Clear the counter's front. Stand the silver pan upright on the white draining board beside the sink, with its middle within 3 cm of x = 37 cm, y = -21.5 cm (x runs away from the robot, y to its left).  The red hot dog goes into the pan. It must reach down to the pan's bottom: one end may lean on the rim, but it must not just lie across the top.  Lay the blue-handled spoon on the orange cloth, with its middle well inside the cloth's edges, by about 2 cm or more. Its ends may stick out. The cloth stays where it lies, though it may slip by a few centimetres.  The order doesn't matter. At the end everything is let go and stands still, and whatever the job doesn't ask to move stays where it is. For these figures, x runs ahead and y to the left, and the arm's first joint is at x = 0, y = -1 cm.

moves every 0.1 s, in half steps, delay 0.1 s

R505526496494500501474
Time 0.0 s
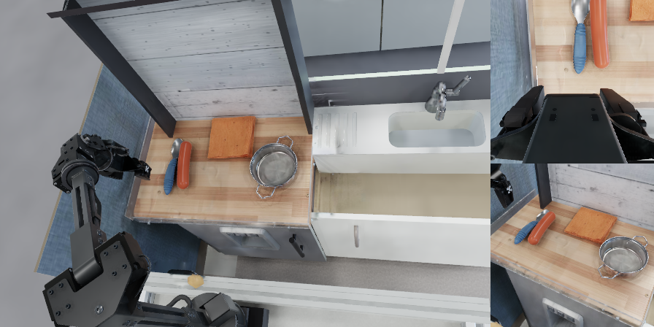C560 R399652328501599513401499511056

R506550490489500501474
R505542491491500500485
R503542492490500498500
R500540496494500501500
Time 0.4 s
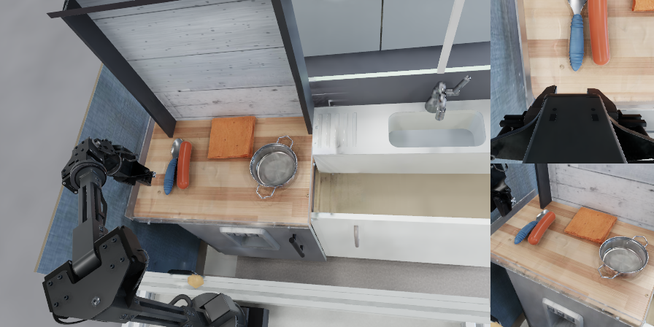C560 R400658327500600508401500511031

R503544492491500500500
R503536492491500500500
R501522497
R499520498
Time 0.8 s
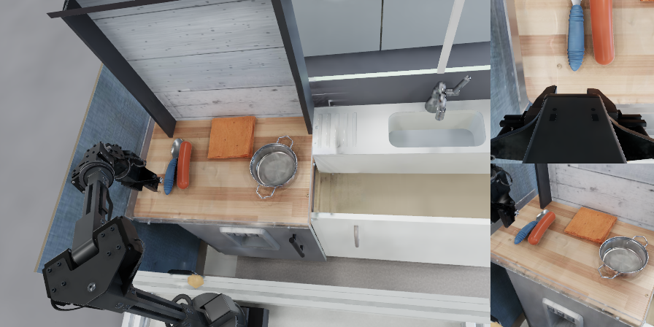C560 R400664326501600503401500512031

R498520496497498499500
R500520496496498500500
R498520496496500500500
R500520496496500500500
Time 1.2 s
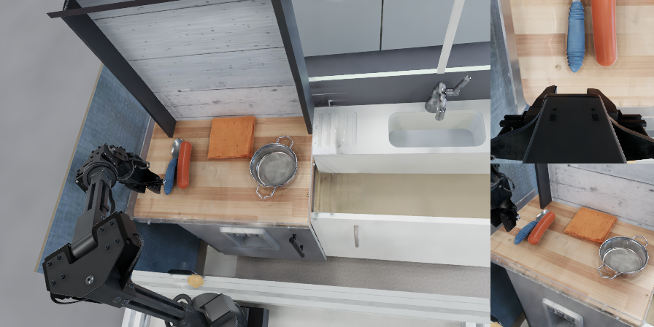C560 R400667326501600502401501512031

R500520496
R499514498
R499510498
R499506498
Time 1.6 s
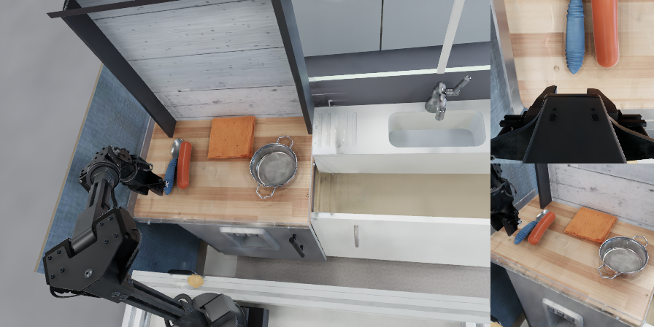C560 R401669326501600500401501512031

R498504496
R498504496
R497504499
R497504499
R498504496
R498504496
R497504499
R497504499
R497504499
R498504496
R498504496
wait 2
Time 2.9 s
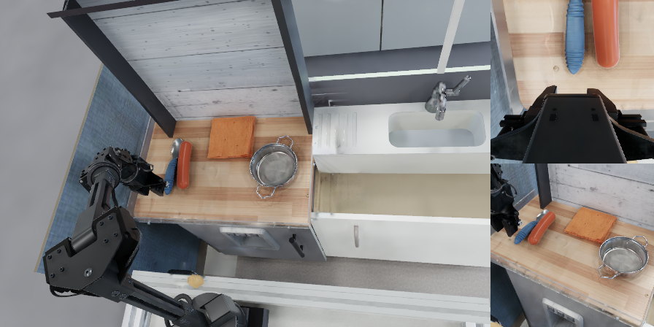C560 R401670326501600500401501512031

hold
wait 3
R498516501
R500534500
R502542499
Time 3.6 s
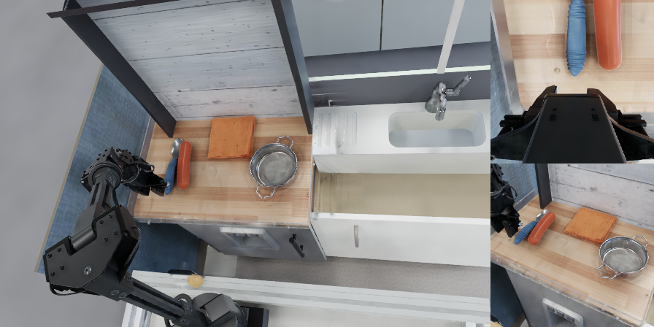C560 R400673326500600501401500512031

R502542499
R501534513
R503526525
R504514522
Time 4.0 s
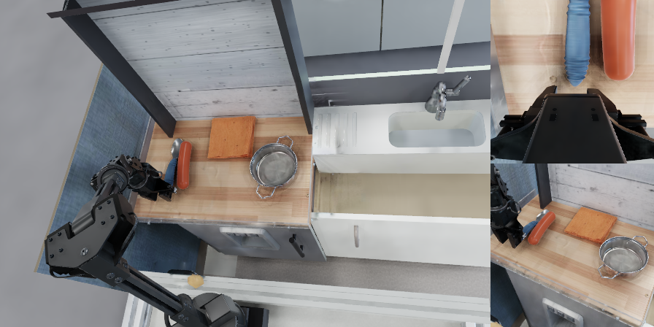C560 R401681327502600498401502510031

R502502528
R501496530
R501496530
R501498522
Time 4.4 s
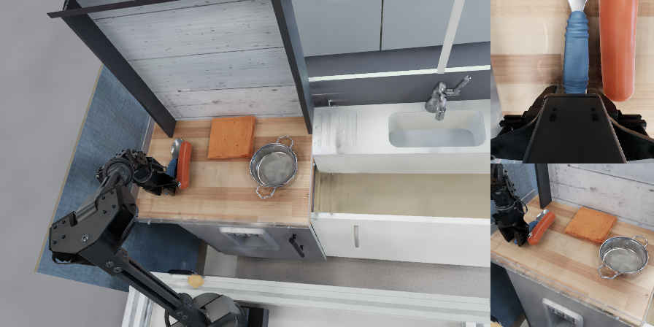C560 R401682331501600500401501511031

R500498520
R500496520
R500496520
R502496519
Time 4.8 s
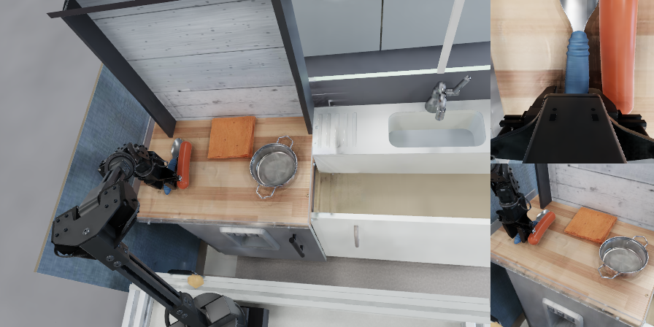C560 R401682335501600501401501511031

R501496517
R501496511
R501496506
R500496504
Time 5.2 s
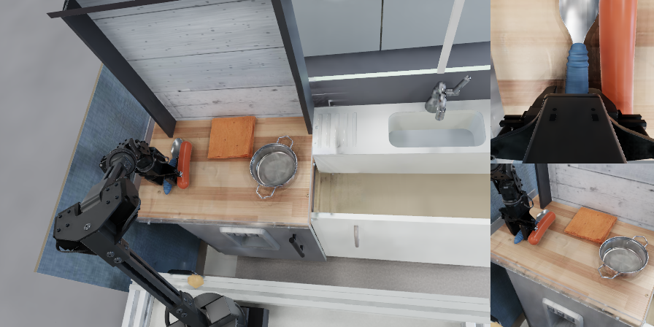C560 R402682336501600501401501511031

R500496504
hold
hold
hold
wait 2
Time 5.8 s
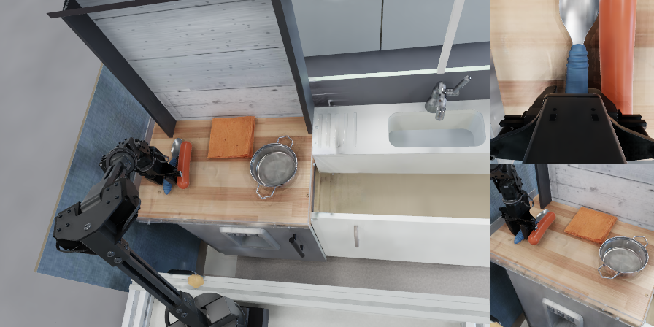C560 R402681337501600501401501511031

hold
hold
hold
R501500502498500501478
R500500500498500501478
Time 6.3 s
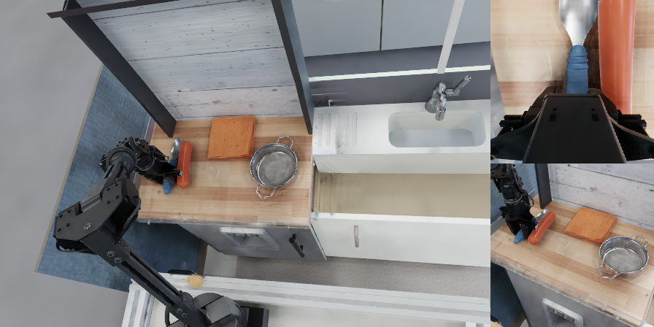C560 R402681337501600500401500511022

R500500500500500500487
R500502500500500500487
R500500500500500500487
R500476500
R500454500
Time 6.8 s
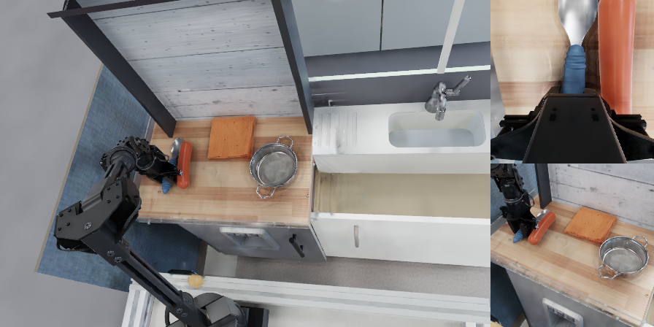C560 R402681336501600498401501511022

R500440500
R498428505
R498454505
R498480505
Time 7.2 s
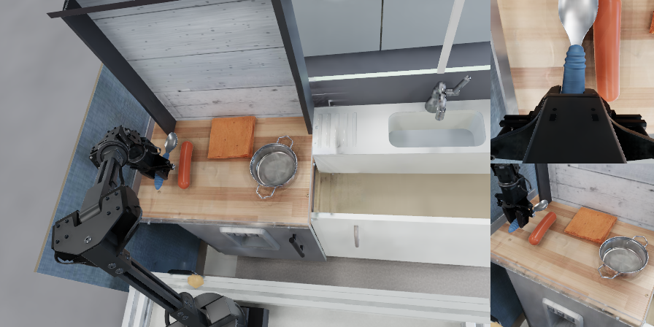C560 R402670337500600498401501511022

hold
hold
hold
R500496500
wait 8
R520498510500514500490
R542492522500530500490
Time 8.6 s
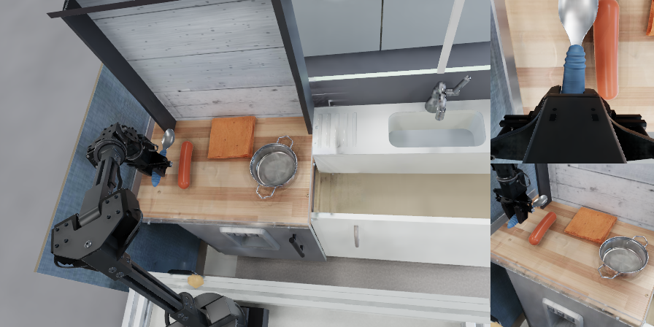C560 R402670337500600499401500514022

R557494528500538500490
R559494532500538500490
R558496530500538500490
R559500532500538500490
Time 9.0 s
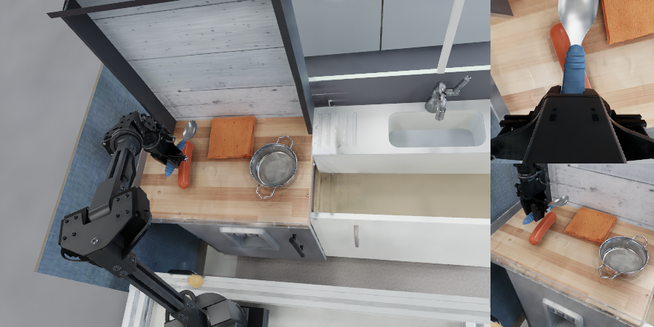C560 R413668343499600499408500539022

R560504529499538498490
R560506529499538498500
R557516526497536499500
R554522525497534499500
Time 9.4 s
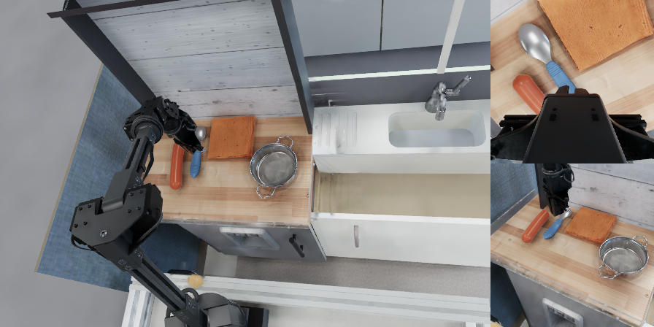C560 R424668349499600500421499562007

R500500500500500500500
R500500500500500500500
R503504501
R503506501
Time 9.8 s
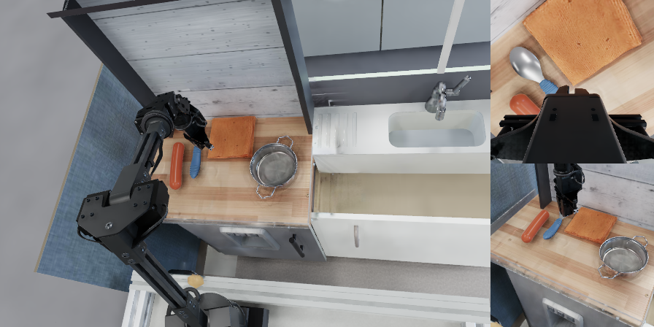C560 R426669350499600500425499566007

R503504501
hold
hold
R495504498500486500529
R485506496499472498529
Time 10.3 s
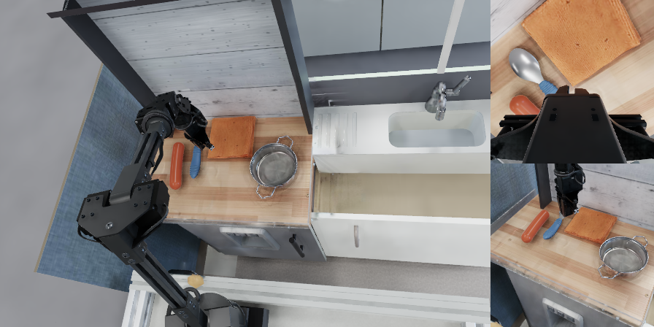C560 R426669350499600500423499564018

R480506494497466499517
R477506493498464501500
R475508494498464501500
R475510494499464498500
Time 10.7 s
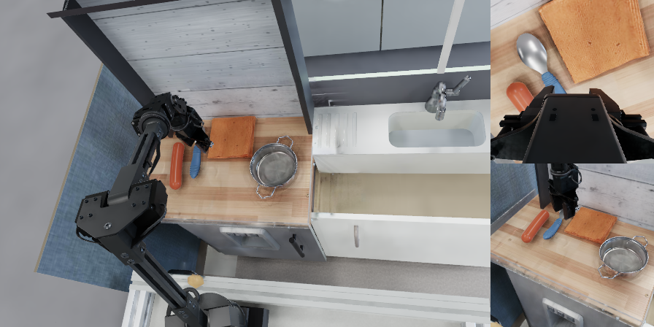C560 R424669349500600500410500543035

R475514494499464498500
R477516493498464501500
R484522494498464501500
R487526495498464501500
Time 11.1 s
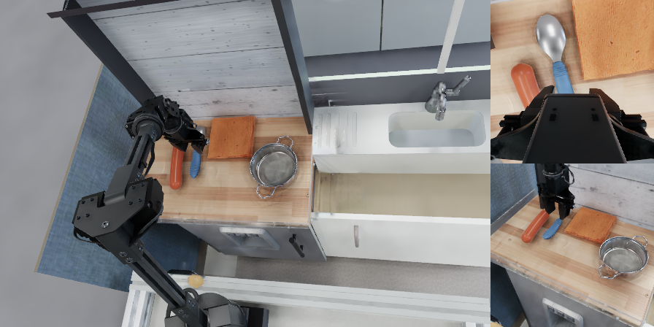C560 R421670349501600500402501519035

R491534495497478499500
R493538494497490499500
R495534494498494501500
R496530495
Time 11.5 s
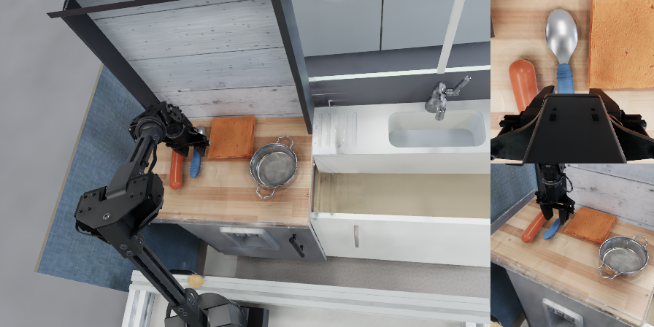C560 R420676348501600500400501509035

R496520495498496501500
R496518495
R496520497
R496522495
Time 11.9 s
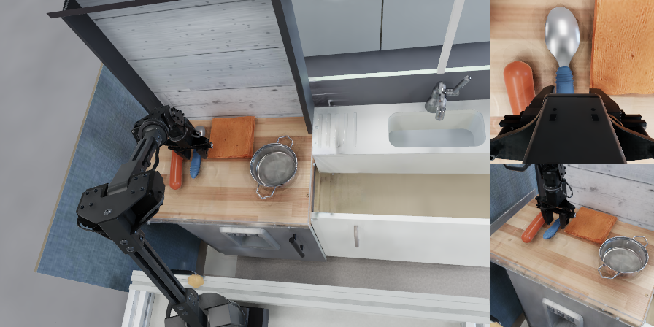C560 R420678348501600500400501508035

R496524495
R496520495
R496514495
R496508495
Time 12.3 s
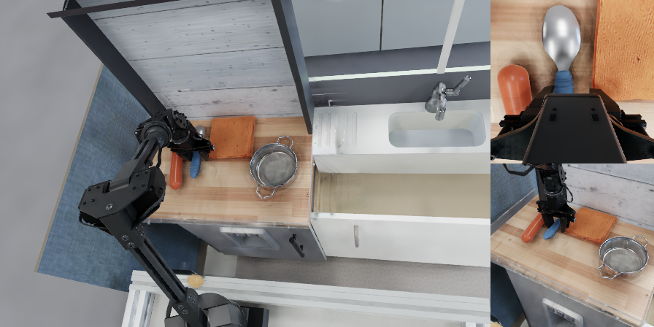C560 R420681348501600500400501508035

R496508495
R496508495
R496508495
R496508495
R496508495
R497506495
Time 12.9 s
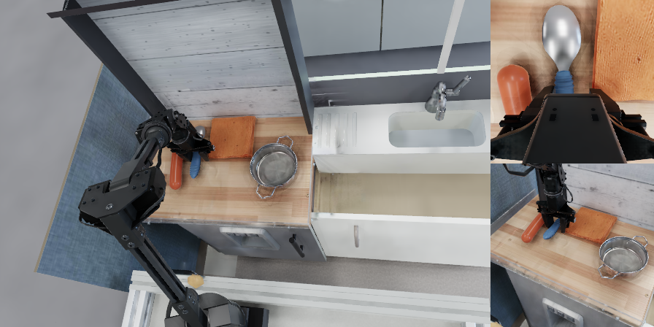C560 R420681348501600500400501507035

R496504497
R498504496
R498504496
R498504496
R499504498
R498504496
R496504497
R498504496
R498504496
R498504496
R498504496500500500473
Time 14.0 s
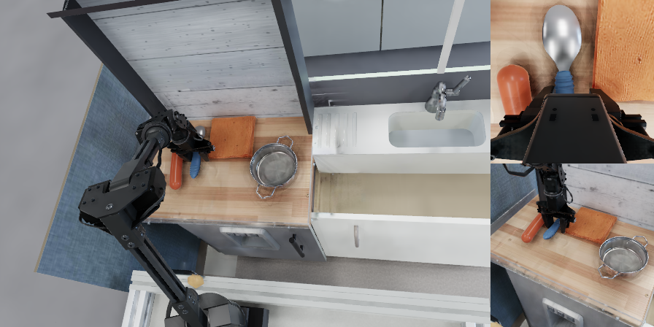C560 R420681348501600500400501507035

R498504496500500500473
R498504496497500499484
R497502499497500499489
R499502498497500499489
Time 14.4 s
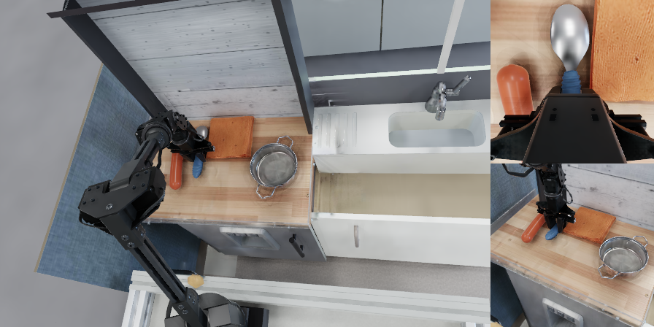C560 R420681348501600500400501507020

R499502498500498500489
R499482498
R499462498
R498448501
R498440505
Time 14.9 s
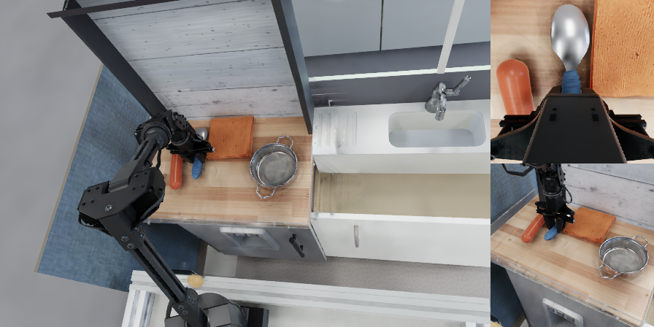C560 R420679346501600497400501507020

R499456507
R500476509
R500488504
R500488504
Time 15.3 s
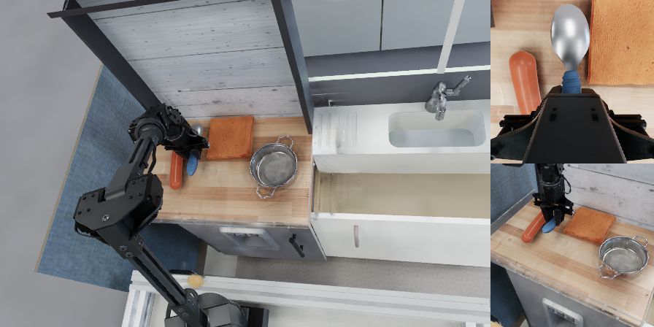C560 R419675347501600498400501507020

R501488506
R500488504
R500488504
R500488504
R500490504
R500488504
R498492505
R500492504
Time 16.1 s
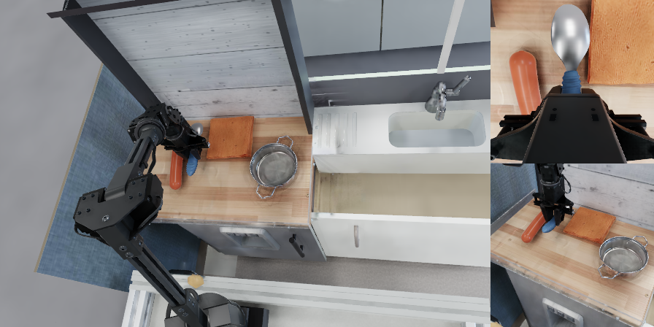C560 R419674347501600498400501507020

R500492504
R500492504
R500492504
R500492504
R500492504
R500492504
R500492504
R500492504
R516492497500484500490
R533490491502468499490
R543490493502464499490
R551494496500466500490
R552498507500468500490
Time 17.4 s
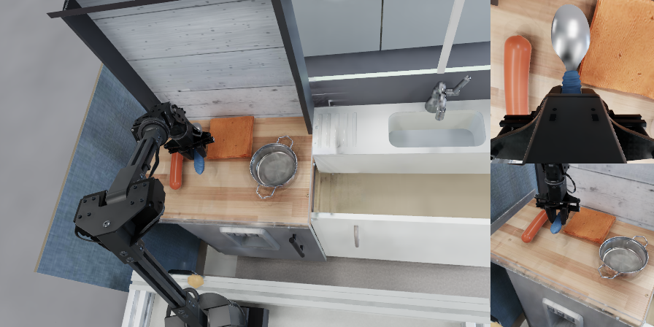C560 R425673346502600500403501477020

R549498510500468500490
R546498518500468500490
R543500522498466501490
R542502529501466502490
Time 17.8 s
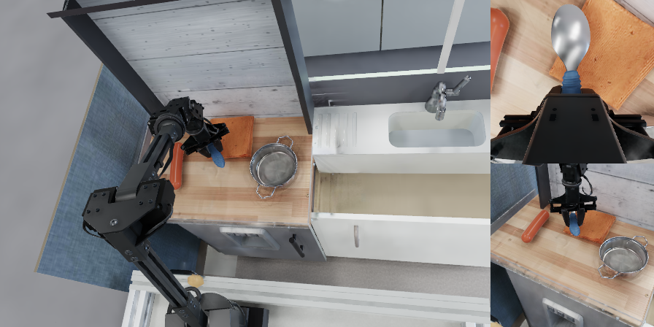C560 R434672348502600500413501451020

R540506528501468502490
R526504517498484501490
R520508515498488501490
R519512517500480500490
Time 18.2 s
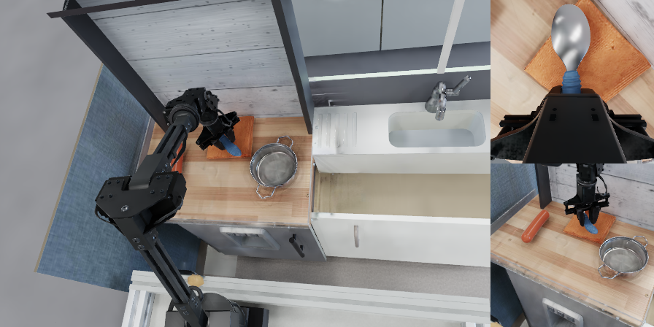C560 R439674352501600500424501435020

R519512517500480500490
R516508510500488500490
R511508508
R507510506500498500490
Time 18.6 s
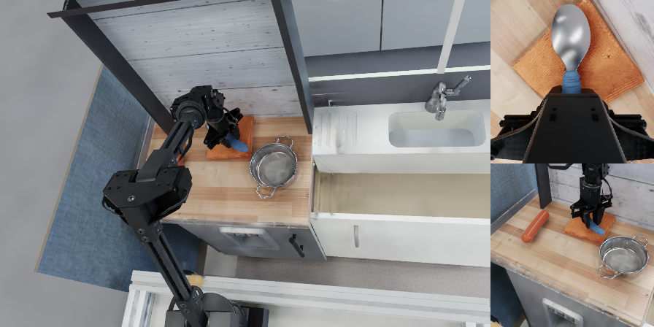C560 R441677353501600499431500428020

R507512506502496499490
R507512506503496501490
R507512506503496501490
R506508504
